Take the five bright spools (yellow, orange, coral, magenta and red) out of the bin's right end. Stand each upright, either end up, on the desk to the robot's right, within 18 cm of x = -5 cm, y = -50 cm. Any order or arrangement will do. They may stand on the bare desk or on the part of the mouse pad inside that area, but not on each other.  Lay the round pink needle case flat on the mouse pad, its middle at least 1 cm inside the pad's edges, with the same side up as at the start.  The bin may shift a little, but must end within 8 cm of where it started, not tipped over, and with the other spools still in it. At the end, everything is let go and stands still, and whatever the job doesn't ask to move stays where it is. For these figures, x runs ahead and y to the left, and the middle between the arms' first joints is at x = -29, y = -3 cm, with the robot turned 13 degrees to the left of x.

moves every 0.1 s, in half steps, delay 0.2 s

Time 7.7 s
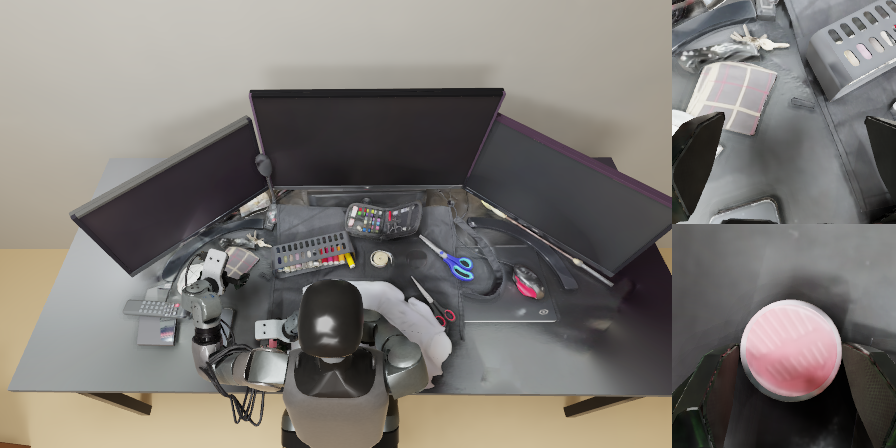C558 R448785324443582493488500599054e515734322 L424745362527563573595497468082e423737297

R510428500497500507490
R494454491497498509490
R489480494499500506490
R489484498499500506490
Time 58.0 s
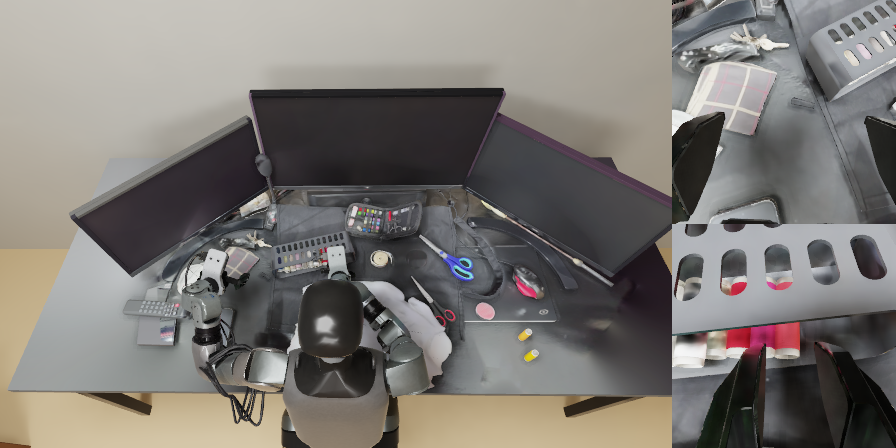C558 R492774386489558580599501513025e531743318 L424745362527563573595497468082e423737297

R509522517
R508524513
R512530510
R507524505
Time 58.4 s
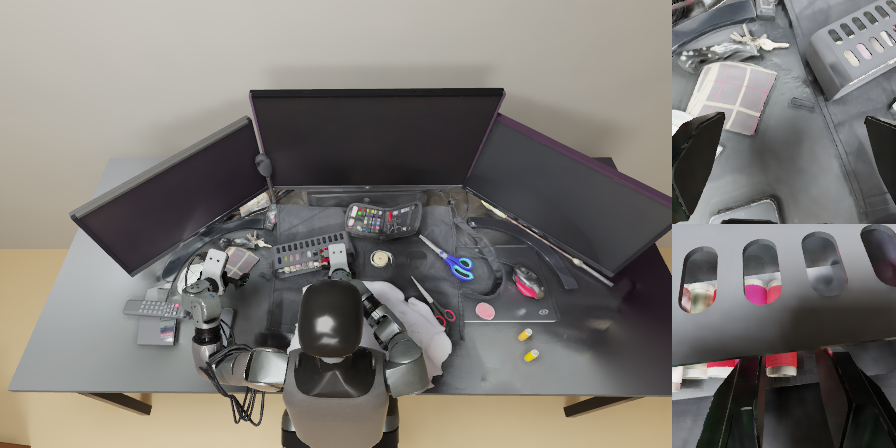C558 R493777389490558581599501511025e529741320 L424745362527563573595497468082e423737297

R503508504
R504508497499500496476
R505508495497500496476
R503508495497500496485
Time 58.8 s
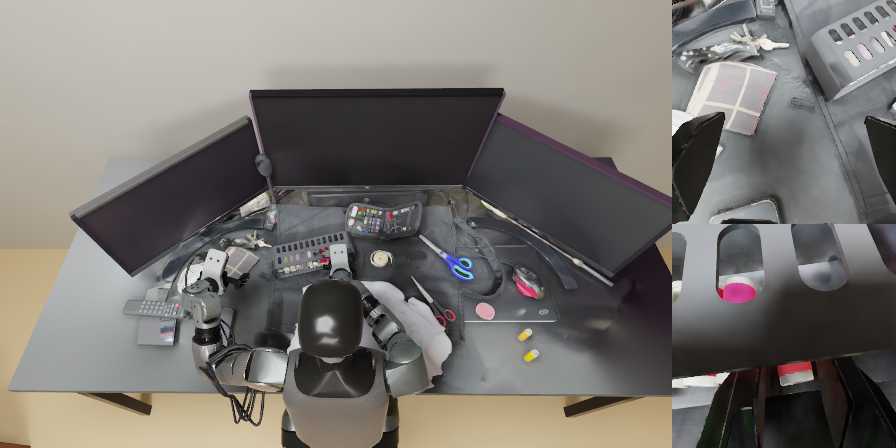C558 R494779390490557581599501511016e528741320 L424745362527563573595497468082e423737297

R503508495497500496485
R504508497497500496485
R503502485
R506496475
R507492448
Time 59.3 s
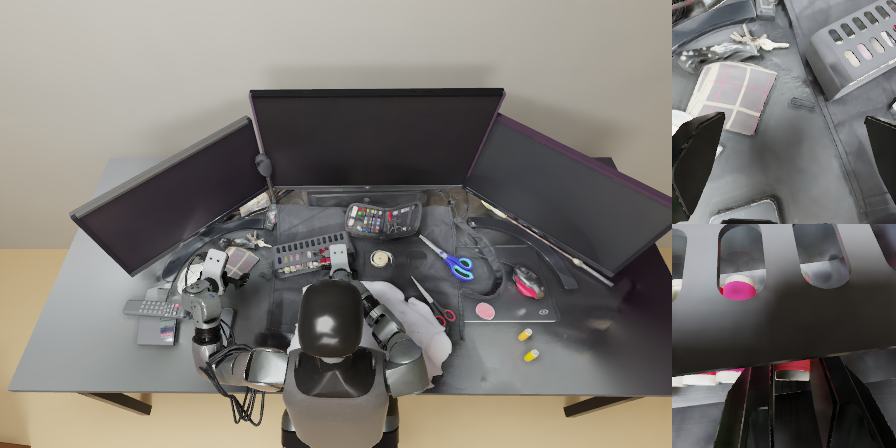C558 R494779390491558581599500511016e529742319 L424745362527563573595497468082e423737297

R507486440
R502480443
R496472458507498505490
R494476477507498505490
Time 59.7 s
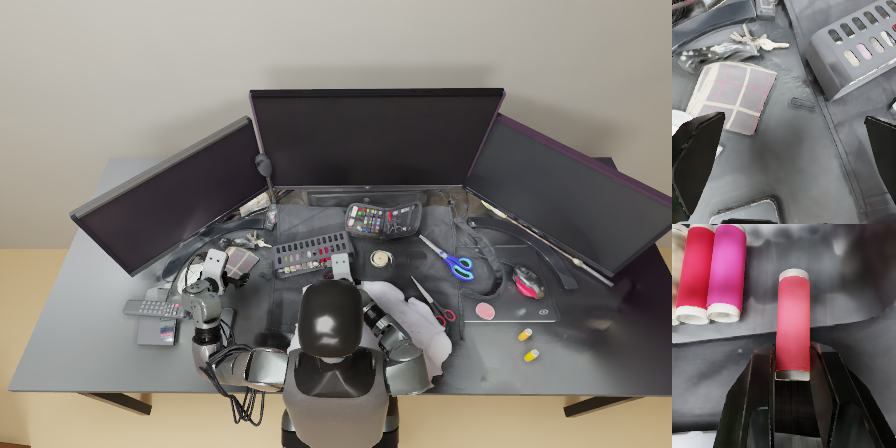C558 R496780380493560579599498511016e533746314 L424745362527563573595497468082e423737297

R499464472
R501448461
R500454467
R498470488
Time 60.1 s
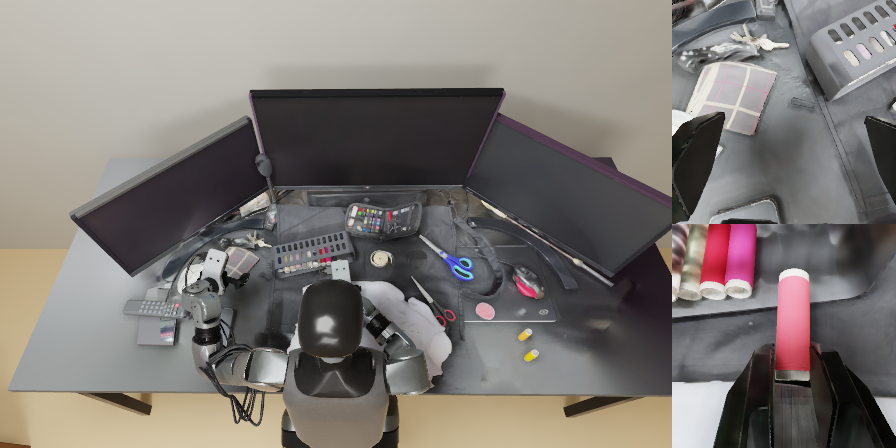C558 R497776374492559580599498512016e535748310 L424745362527563573595497468082e423737297

R500486502
R501492504
R501492504
R501492504
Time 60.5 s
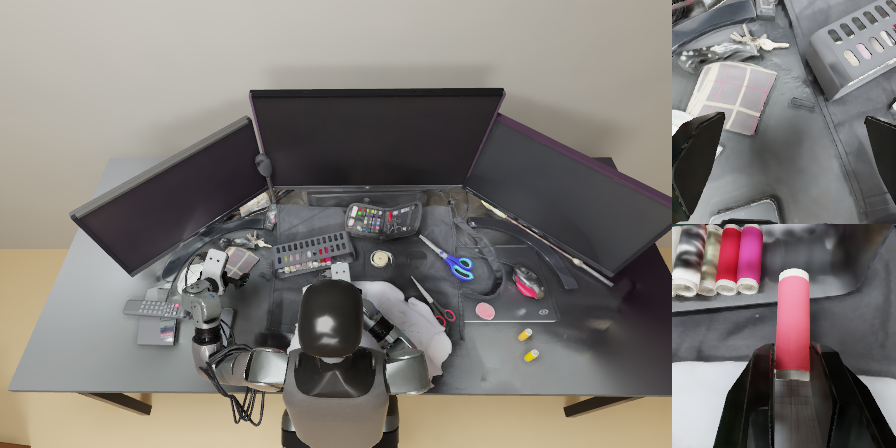C558 R496773372491558581599498513016e536749309 L424745362527563573595497468082e423737297

R498494502
R500496502
hold
hold
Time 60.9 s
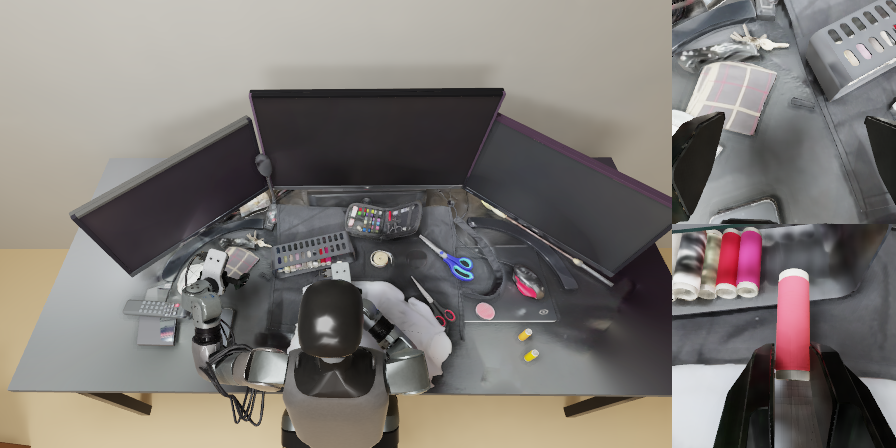C558 R496772372491558581599499512016e537748309 L424745362527563573595497468082e423737297

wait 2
R524488500496492499490
R548476497493484497490
R568472492489476494490
R565470488487474496490
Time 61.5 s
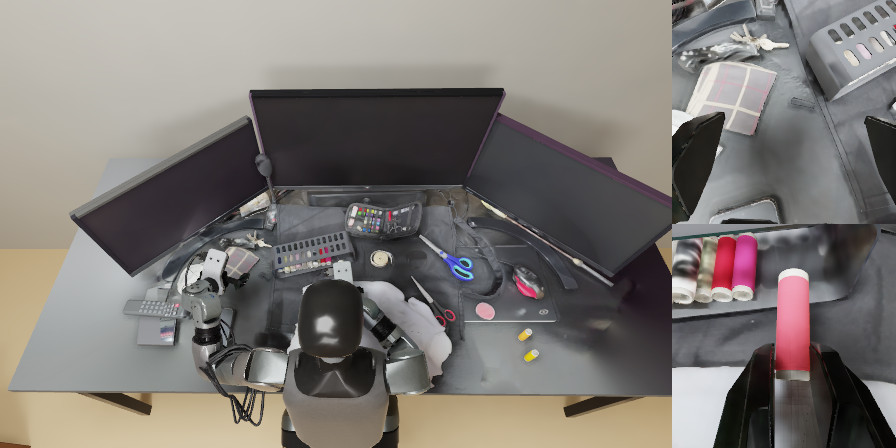C558 R501771372490559580599497514016e541747309 L424745362527563573595497468082e423737297

R563474489487474496490
R565478488487476494490
R571482487484476493490
R569486487484478493490
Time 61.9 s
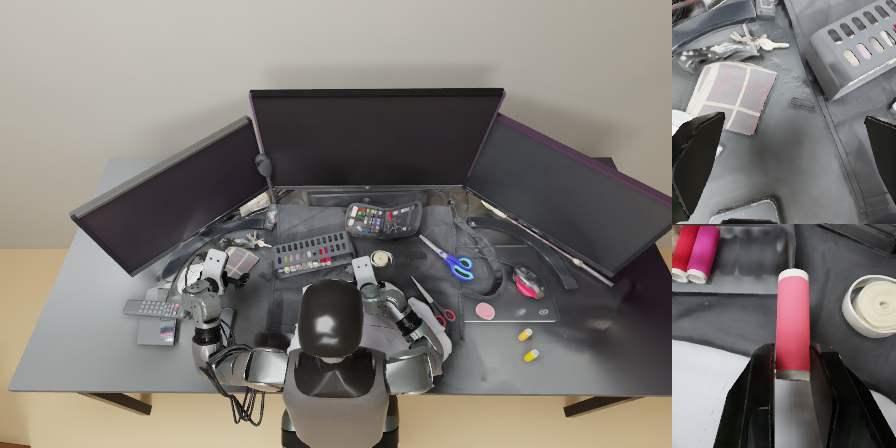C558 R513766371481565574596495529016e553742310 L424745362527563573595497468082e423737297

R572488485482482491490
R574490482481484487490
R576492484481486487490
R578494482479488486490
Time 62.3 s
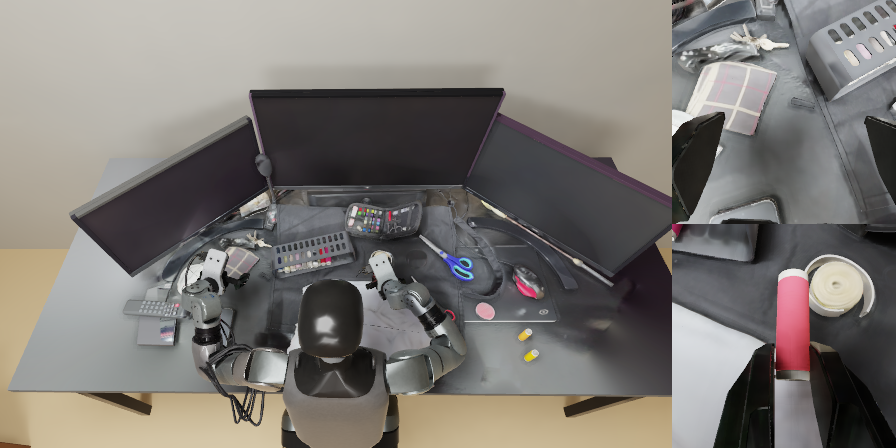C558 R526764368477573564591492542015e564733309 L424745362527563573595497468082e423737297

R582496481479492484490
R584494483480494481490
R584496479478496480490
R587496476478498478490
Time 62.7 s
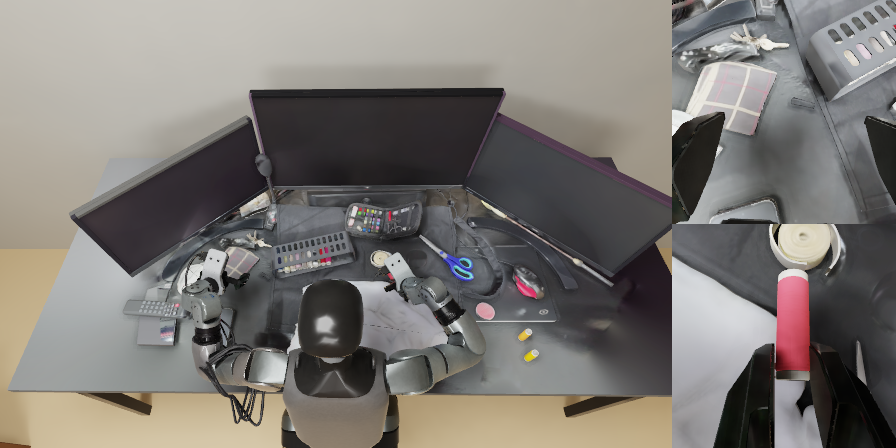C558 R538763363479583552586489550015e570723308 L424745362527563573595497468082e423737297

R585496476478498478490
R589496476478500478490e515438491
R589494476475500476490
R587494474478502478490
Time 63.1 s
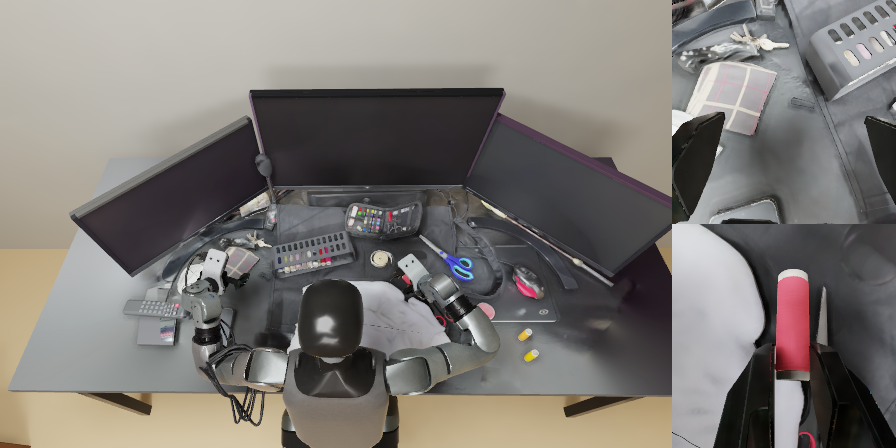C558 R551763359488591540581486556015e574714306 L424745362527563573595497468082e423737297

R586494470478502478490
R592490469477504476490
R589484474479504475490
R590484471479504473490
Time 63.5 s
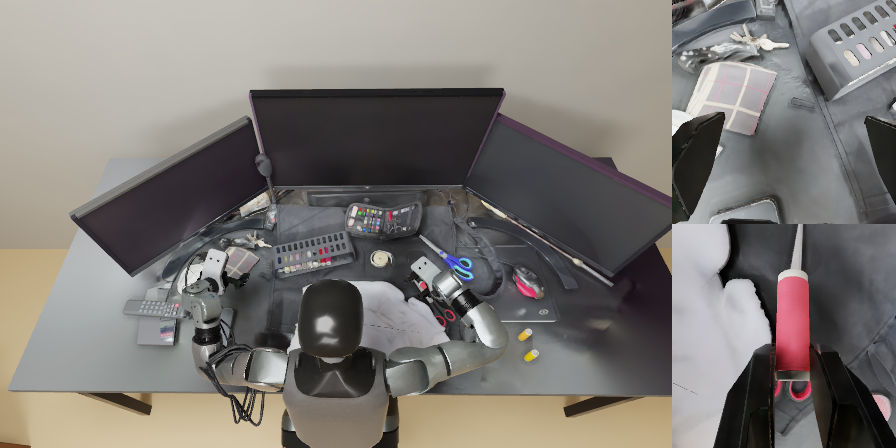C558 R563762353499596526578484560015e575706305 L424745362527563573595497468082e423737297

R596484466477506474490
R592484467479506475490
R593486463477504474490
R592488459475502474490
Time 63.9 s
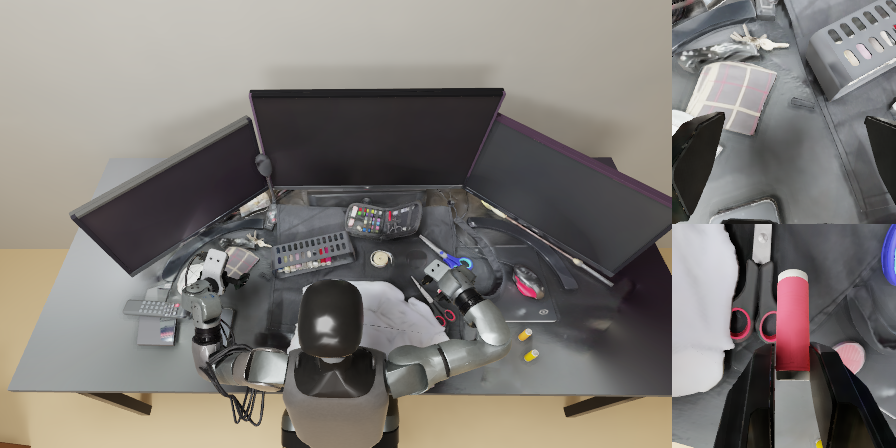C558 R576760348512598513575483564015e575701305 L424745362527563573595497468082e423737297

R587490464477502476490
R586494460477502476490
R588498458475502476490
R580496461478502478490
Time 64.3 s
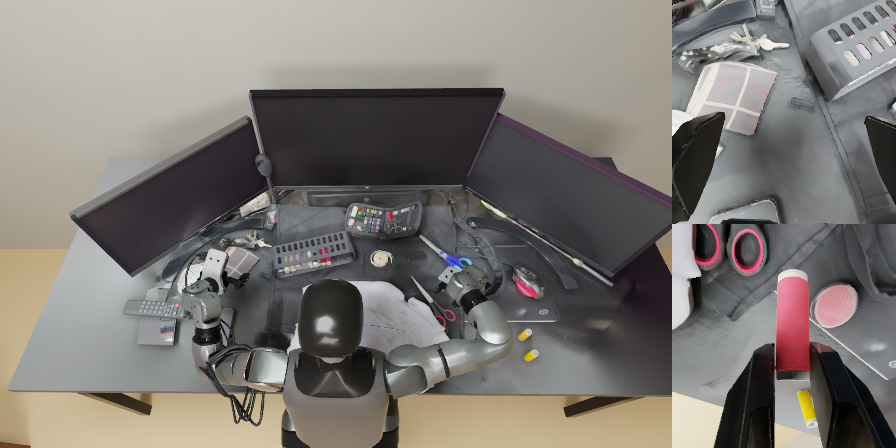C558 R588759342523597498571484568015e575700304 L424745362527563573595497468082e423737297

R582500459475502476490
R581506453473500476490
R575506456476500478490
R575508456476498478490
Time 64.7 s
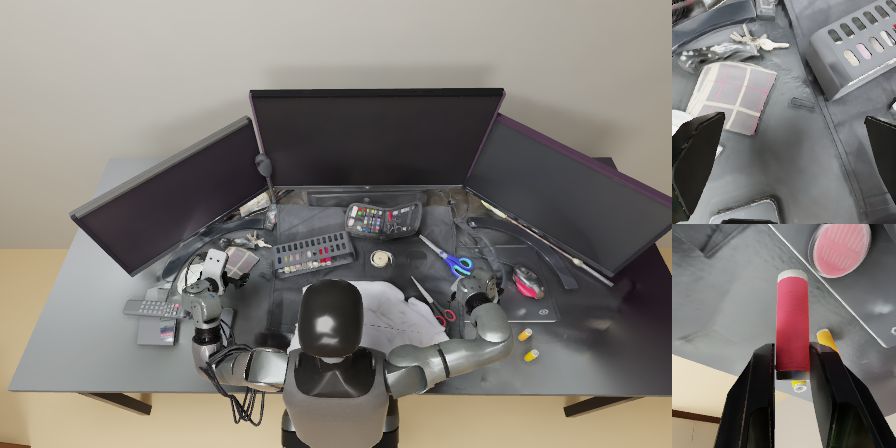C558 R599761335534593484568488573015e575701304 L424745362527563573595497468082e423737297

R577510453474498478490
R573510454476498480490
R573510454476500480490
R569512457478500480490
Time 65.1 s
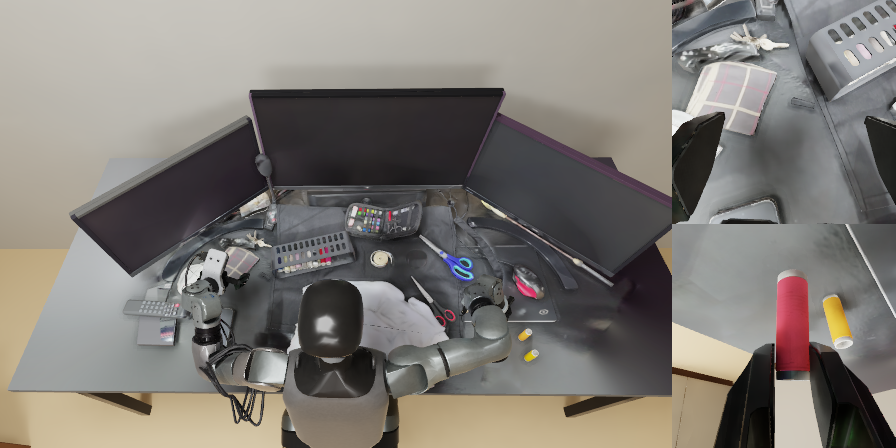C558 R608765328543586472563494577015e575704305 L424745362527563573595497468082e423737297

R566510460478500480490
R559502465484500481490
R550500471489500484490
R544502474491502485490
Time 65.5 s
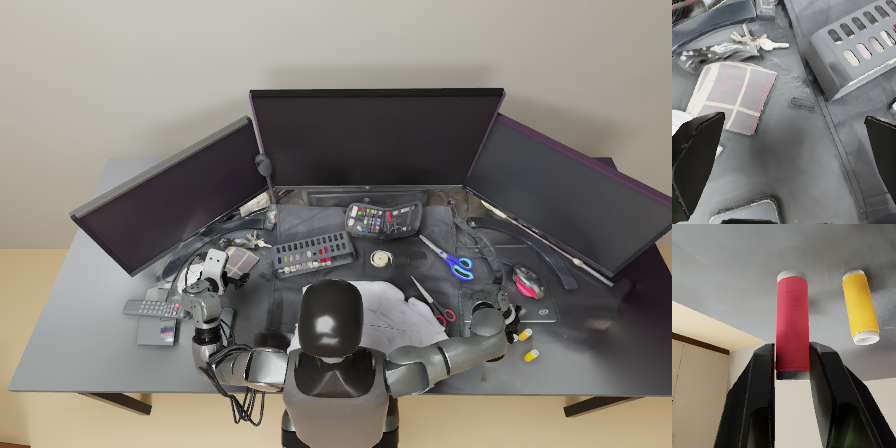C558 R616769322549579463560500580015e574709307 L424745362527563573595497468082e423737297

R538502477492504487490
R533496480494504487490
R529494482496504489490
R524498487498504490490
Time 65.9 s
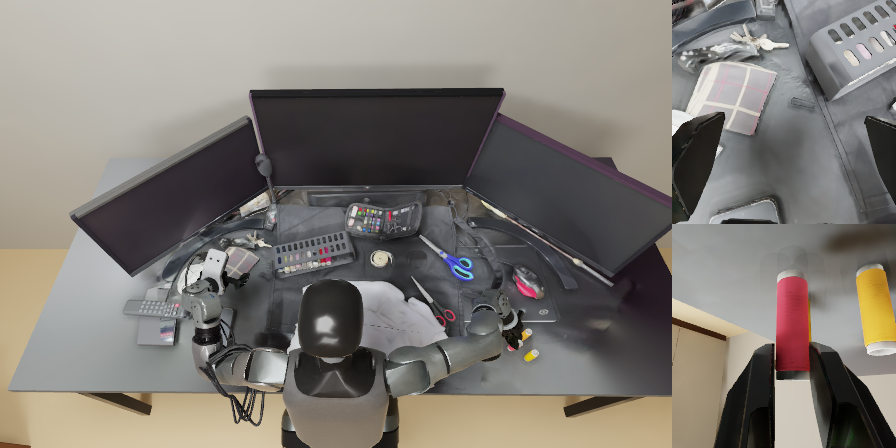C558 R619772320552575460559502581015e573712308 L424745362527563573595497468082e423737297

R522500488501506492490
R522500488501506492490
R522498488501506492490
R521494490501506492490
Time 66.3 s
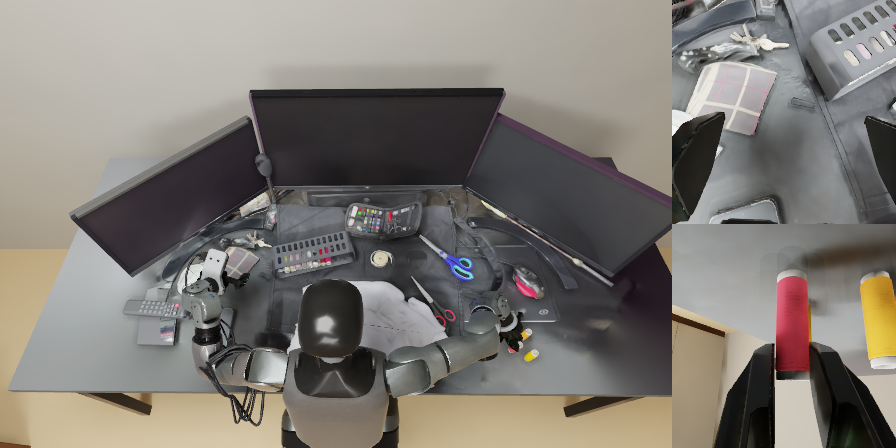C558 R619775320553574459559503581015e573714308 L424745362527563573595497468082e423737297

R520488488501506492490
R520486488501506492490
R520486488501506492490
R520484488501506492490
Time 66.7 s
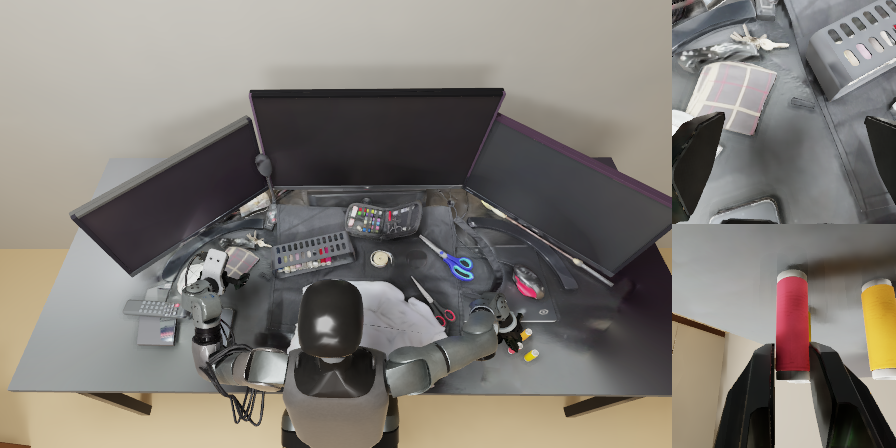C558 R619776320553574459558503581015e572715309 L424745362527563573595497468082e423737297

R518484489501506492490
R515488491501504494490
R511490492501504494490
R509494494
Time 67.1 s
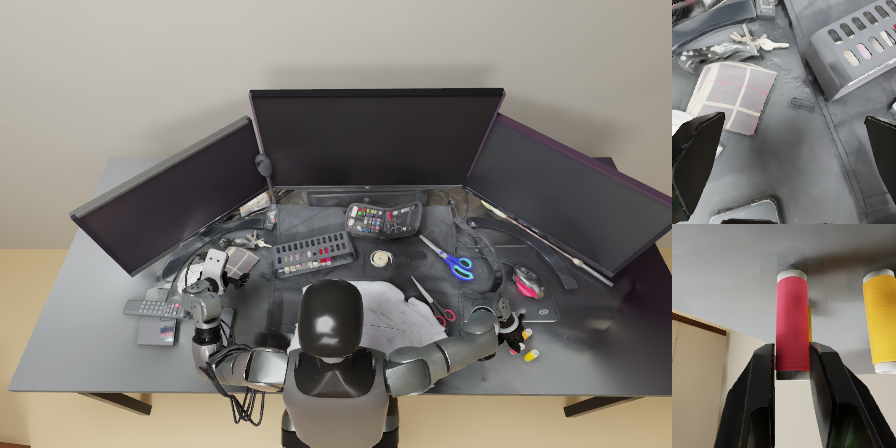C558 R621775319554573459560501580015e572715309 L424745362527563573595497468082e423737297

R506496497
hold
hold
hold
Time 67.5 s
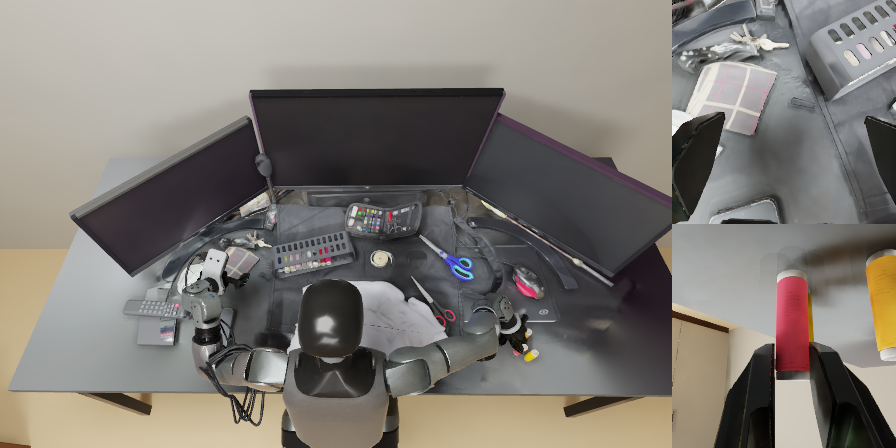C558 R622774318555572458561500579015e572716309 L424745362527563573595497468082e423737297

R498506500
R498512500
R500512500
R500512502
R498508502
R496508503
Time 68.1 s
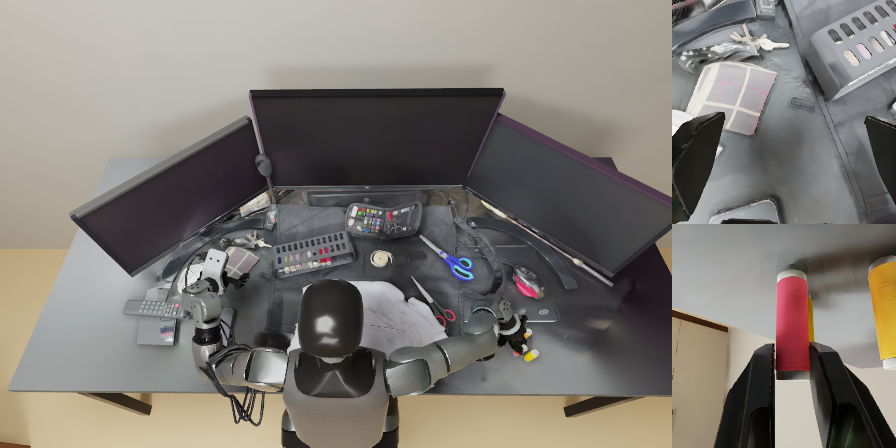C558 R622775318555572458561500580015e572717309 L424745362527563573595497468082e423737297

R496504501500500502519
R496504501500500502519
R496504501500500502515
R498504500
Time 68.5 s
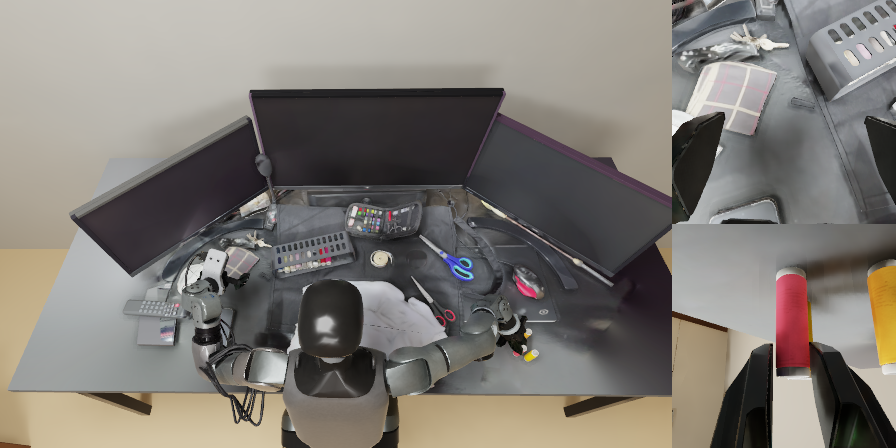C558 R622776318555572458560500580030e572717309 L424745362527563573595497468082e423737297

hold
hold
hold
R487494508502500502500
